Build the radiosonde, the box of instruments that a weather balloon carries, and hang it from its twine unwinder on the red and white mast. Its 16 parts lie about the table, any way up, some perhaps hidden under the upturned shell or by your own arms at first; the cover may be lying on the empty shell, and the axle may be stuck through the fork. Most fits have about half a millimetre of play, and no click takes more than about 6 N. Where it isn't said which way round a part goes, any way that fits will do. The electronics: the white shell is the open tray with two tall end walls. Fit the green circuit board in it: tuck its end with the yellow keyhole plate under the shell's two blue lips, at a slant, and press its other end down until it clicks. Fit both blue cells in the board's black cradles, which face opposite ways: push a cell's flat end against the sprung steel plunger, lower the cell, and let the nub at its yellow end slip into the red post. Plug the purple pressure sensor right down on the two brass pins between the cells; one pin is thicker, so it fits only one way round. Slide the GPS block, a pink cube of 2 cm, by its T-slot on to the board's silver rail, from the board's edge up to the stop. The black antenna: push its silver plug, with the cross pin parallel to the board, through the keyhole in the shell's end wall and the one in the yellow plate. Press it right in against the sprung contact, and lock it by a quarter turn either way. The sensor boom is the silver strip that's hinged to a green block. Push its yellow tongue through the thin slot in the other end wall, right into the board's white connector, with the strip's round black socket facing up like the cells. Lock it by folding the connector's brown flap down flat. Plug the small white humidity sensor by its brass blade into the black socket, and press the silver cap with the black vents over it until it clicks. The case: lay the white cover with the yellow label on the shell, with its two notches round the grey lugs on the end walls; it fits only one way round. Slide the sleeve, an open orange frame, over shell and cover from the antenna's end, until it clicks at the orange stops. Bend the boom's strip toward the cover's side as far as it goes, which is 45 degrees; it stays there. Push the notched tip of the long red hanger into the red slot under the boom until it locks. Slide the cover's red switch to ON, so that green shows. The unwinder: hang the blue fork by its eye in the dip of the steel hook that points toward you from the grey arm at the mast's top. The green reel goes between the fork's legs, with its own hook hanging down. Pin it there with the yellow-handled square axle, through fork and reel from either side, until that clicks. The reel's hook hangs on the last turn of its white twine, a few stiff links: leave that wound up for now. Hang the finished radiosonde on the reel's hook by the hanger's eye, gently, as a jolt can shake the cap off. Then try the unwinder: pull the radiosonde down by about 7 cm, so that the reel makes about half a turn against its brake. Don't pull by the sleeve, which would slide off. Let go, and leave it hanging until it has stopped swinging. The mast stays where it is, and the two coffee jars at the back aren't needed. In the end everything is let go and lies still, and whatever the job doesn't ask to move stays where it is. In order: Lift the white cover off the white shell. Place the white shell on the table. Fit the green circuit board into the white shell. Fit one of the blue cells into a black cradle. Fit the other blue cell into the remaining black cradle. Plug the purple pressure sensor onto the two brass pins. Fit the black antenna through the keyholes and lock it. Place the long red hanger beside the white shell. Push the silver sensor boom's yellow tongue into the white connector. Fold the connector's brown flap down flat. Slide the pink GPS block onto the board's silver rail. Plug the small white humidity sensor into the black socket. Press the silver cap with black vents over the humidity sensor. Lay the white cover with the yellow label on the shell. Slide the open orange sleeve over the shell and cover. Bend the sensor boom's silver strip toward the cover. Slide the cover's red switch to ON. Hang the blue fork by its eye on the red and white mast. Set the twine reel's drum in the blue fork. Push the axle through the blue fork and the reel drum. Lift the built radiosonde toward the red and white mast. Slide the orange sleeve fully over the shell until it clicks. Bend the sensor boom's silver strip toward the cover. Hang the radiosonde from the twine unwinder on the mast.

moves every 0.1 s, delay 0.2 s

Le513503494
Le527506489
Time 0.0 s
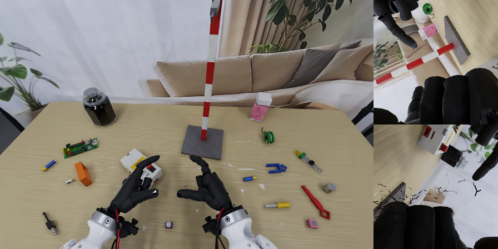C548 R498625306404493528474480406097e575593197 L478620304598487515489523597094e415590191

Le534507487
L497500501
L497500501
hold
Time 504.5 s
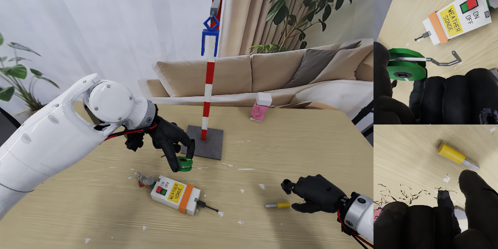C548 R580636297450586498506501400027e620548200 L493601309530558424544562565048e409568259

R502502499
hold
hold
hold
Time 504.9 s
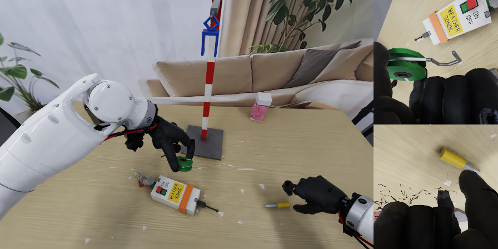C548 R581637296450587497506500400027e619548200 L493601309530558424544562565048e409568259

R504511500
R506519500
R504515500500501499500
R503512502
R503512502
R503513500
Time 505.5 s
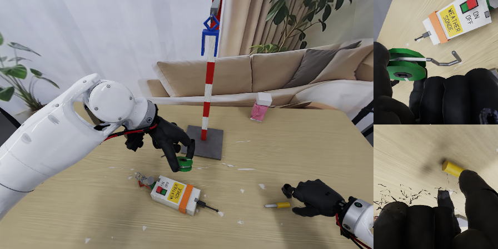C548 R583643296451587497506500400027e618553200 L493601309530558424544562565048e409568259

R503510501
R502506501
R501505501501501500500
R500506501
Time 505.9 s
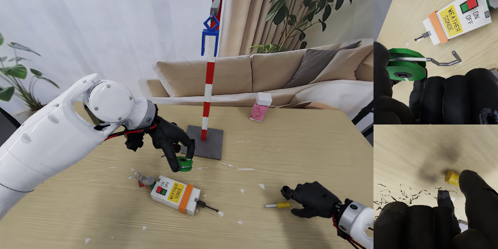C548 R584647296451587497506500400027e616557200 L493601309530558424544562565048e409568259

R500508500
R500508501
R500505501
hold
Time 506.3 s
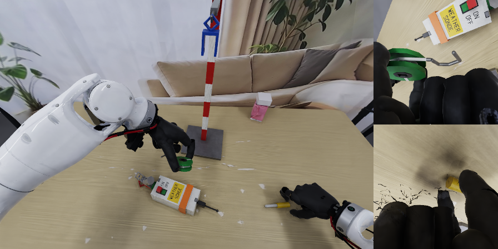C548 R584650296452587498505500400027e615559200 L493601309530558424544562565048e409568259

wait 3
R499501500
R499502500
R499503499
R499503500
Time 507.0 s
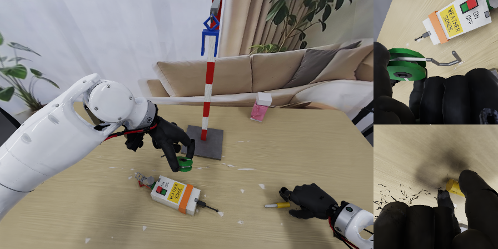C548 R584651297451587498505501400027e614560200 L493601309530558424544562565048e409568259

R499502500
hold
hold
hold
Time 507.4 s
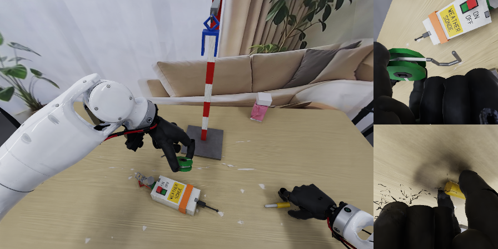C548 R583652297451587498505501400027e614561200 L493601309530558424544562565048e409568259

R498501500500500500491
R496501500500500500491
R497501499500500500481
R498501499499500500485
R499501499499500500490
R499501499500500500491
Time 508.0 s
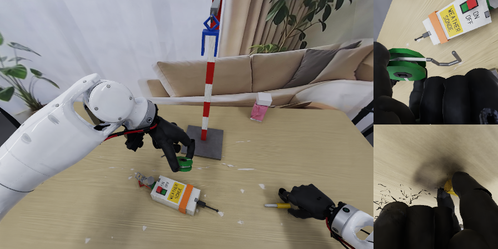C548 R583652297451587498505501400015e614561200 L493601309530558424544562565048e409568259

R499501499500500500491
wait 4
Re493510491
Re485520484
Re480524481
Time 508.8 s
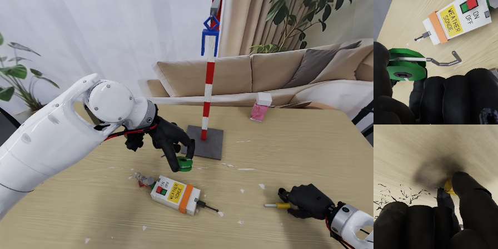C548 R582652297452587498506501400015e613562199 L493601309530558424544562565048e409568259

R502500500e478524483
R502500500e476524485
R502500500e478520488
R502500500
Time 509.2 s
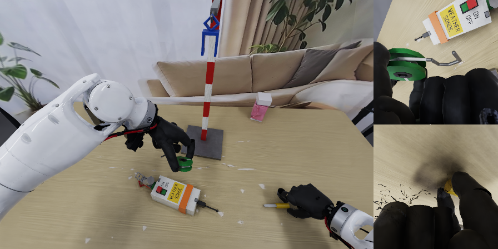C548 R582652297452587498506501400015e606571193 L493601309530558424544562565048e409568259

R502500500
R502500499
hold
hold
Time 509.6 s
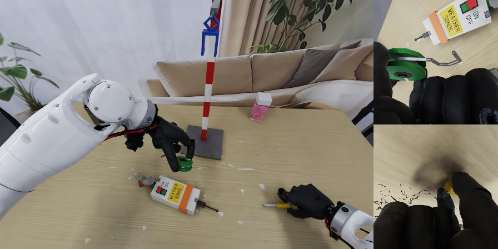C548 R582652297451587498505501400015e601575191 L493601309530558424544562565048e409568259

hold
R501487500 L503492502498495495490
R500473500 L506485505497490489490
R498463507 L505484506497489488490
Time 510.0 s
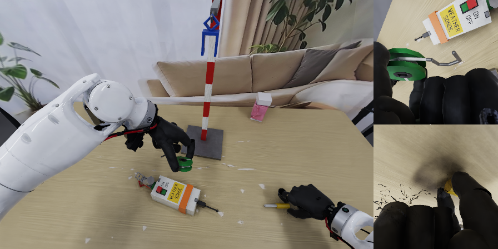C548 R582651296451587498505500400015e601574191 L493601309532557424544562565048e409568259

R496462512 L504487505497490490490
R495466513501501500491 L504489504497491492490
R493467516 L504489504497492492490
R491467518501501500491 L505489504498492491490
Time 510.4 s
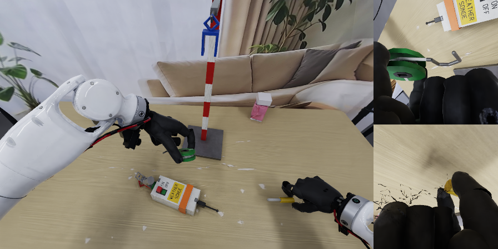C548 R581639298451587497505499400015e604571189 L495595312551548428543558569048e407570256

R490465522 L505489504498492491490
R490464522502501499491 L504489503497492491490
R490464521 L504488504497491491490
R489463521502501500491 L504488504497491491490
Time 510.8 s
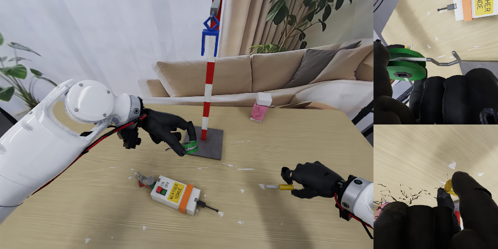C548 R578628304451587497503498400015e605571192 L497590314564538433542556572048e406573252

R489464520 L505488503497492491490
R488464520502501500491 L505489504498492491490
R488464519502502500491 L506488503498492491490
R487464518 L505488503497492491490
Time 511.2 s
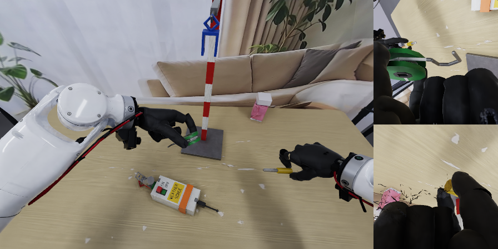C548 R574615311451587499500499400015e607571198 L499585316576527441539554575048e406576249

R487464518501501500491 L506488503497492491490
R488464518 L506488503497491491490
R487463517502501500491 L506488503497491491490
R487463516 L505488503498492491490
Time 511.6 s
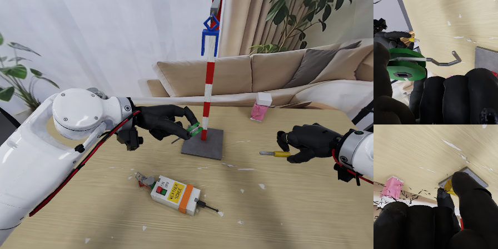C548 R570602318451587500498498400015e608571206 L501580318585514450536552577048e407580245

R486463516502501500491 L505488503498492491490
R487463516 L506487503497492491490
R486463514501501501491 L506487503497492491490
R486463514 L506487503497492491490
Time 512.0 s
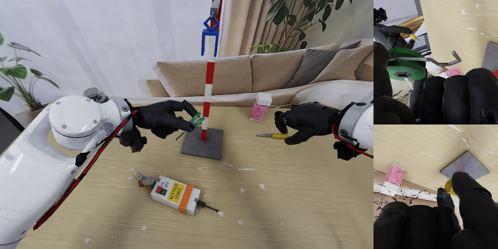C548 R565589324451587501495499400015e608570215 L502575320592502461533550580048e410584240

R485462514502502500491 L505488503497492491490
R485463513 L505488503498492491490
R485463512501501500491 L505488503498491491490
R485462511501501500491 L506487503497491490490
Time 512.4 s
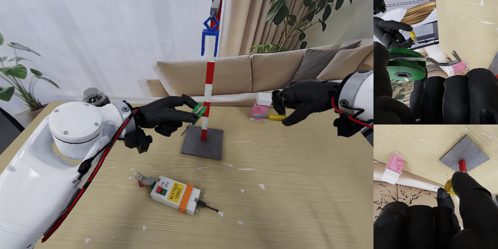C548 R560576328451587503492499400015e607568227 L504570322595489472529550582048e415588236

R484462510502502501491 L506487503497492490490
R484463510 L505487503497492491490
R484463509501501500491 L505487503497492491490
R484462508501502500491 L506487503498492491490
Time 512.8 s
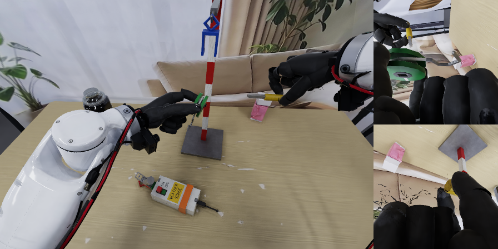C548 R554562332451587504490499401015e605565238 L506566324596476485525549583048e422592232

R484462507 L506488503498492491490
R483465505501502500491 L505486504497492491490
R483469504e497477521 L505486505497493492490
R483474502501501501491e501477515 L504486505499494494490
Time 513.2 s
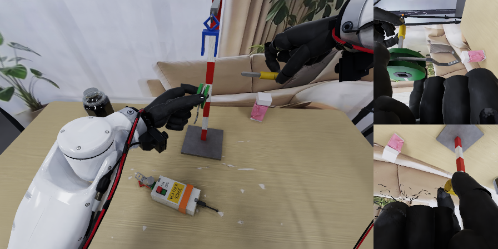C548 R549549335451587505487498401015e601560250 L508561326593464498521550584048e430595228

R490479502 L503489504499496495490
R493486501 L502493502499497497490
R491492502 L502493503
R490496502e503488503 L502491504
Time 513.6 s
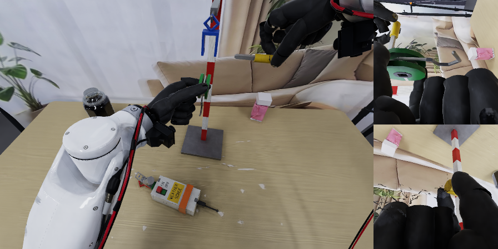C548 R543541335451587506485499401015e600553256 L509556328590457506519550584048e437596227

R490497502e505486502 L502490505
R494497503 L501491505
R492497502 L501492504
R492497502 L501492504
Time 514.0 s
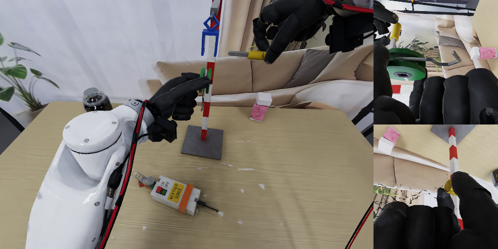C548 R540540336451587506485498401015e600549258 L510553329590457507518551584048e438596229

R492497502e502490502 L501493504
R494497502e504488501 L501494504
R498497502 L501496502
R499497501 L501498500
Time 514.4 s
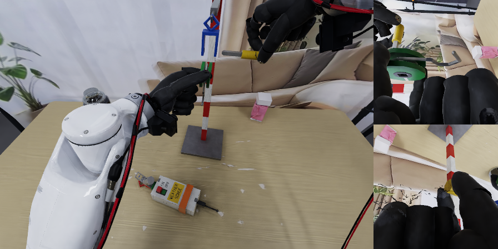C548 R537539336450587506486498401015e600548259 L510551331590457507518550584048e439595231

R500497500
R500497500
R500497500
R500497500
R500498500
R500498501
hold
